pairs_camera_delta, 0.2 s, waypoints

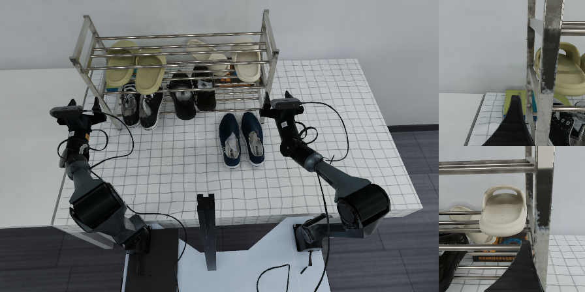R 197 -174 904, -11 -83 55, 99 -8 8, 66. L -445 -145 874, -12 -84 53, 99 -10 8, 68. Camera 978, 1 -50 -87

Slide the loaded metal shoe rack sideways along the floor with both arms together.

R: position x=-6 y=-17 z=+3 rotation rx=+2.2 ry=+2.0 rz=+1.7 grip=-2 | L: position x=-9 y=-9 z=+3 rotation rx=+1.1 ry=+2.5 rz=+2.0 grip=-3
